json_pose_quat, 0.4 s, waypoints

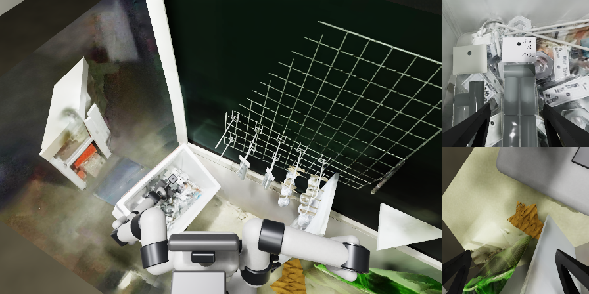R 19 -234 578, -40 -7 -91, 84 37 -40, 89. L 441 265 362, 51 -18 -84, -62 -76 -22, 55. Camera -126 -45 1822, 50 1 -86, 1 -100 0
{"right": {"position": [0.019, -0.234, 0.578], "rotation": [0.149, -0.544, -0.813, 0.145], "gripper": 0.089}, "left": {"position": [0.441, 0.265, 0.362], "rotation": [0.011, -0.893, 0.348, -0.283], "gripper": 0.055}}

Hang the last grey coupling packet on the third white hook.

{"right": {"rotation": [0.150, -0.545, -0.813, 0.144]}, "left": {"position": [0.443, 0.267, 0.336], "rotation": [0.001, -0.894, 0.349, -0.282], "gripper": 0.056}}
